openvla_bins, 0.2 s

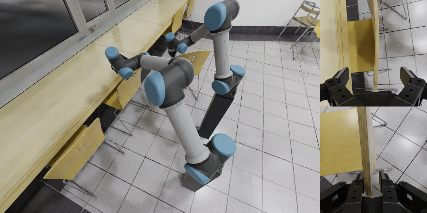R 136 -449 1398, 21 35 91, 18 90 -39, 23. L -287 -236 1100, -4 25 97, 85 52 -10, 85. Camera 887, 0 -60 -80

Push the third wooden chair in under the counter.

133 133 123 128 128 122 70 128 128 128 128 128 128 254
